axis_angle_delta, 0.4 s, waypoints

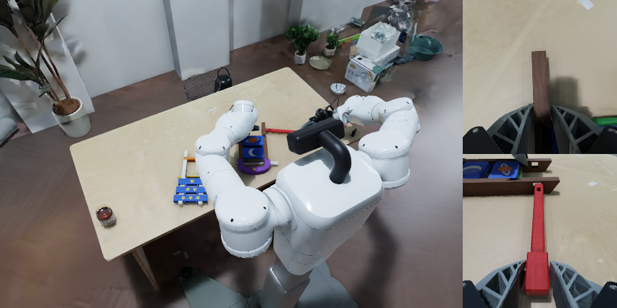R 468 -358 21, 41 69 -60, 86 -50 1, 22. L 580 -95 26, 42 -19 -89, -47 -88 -3, 16. Camera -277 364 1099, 56 -27 -78, -43 -90 0

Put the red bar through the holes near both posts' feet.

right position: 0.8 2.1 0.4; rotation: 0.76 -0.34 0.55 1.4; gripper: 0.0
left position: -1.2 -1.7 0.0; rotation: -0.62 0.44 -0.65 2.1; gripper: 0.0
